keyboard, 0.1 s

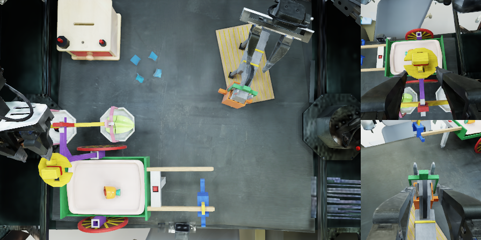R 169 614 144, -29 44 -85, -94 1 33, 30. L -272 490 -51, 12 68 -72, -99 14 -3, 41. Camera 852, -1 100 3, 100 1 0

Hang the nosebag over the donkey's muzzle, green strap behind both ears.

esc
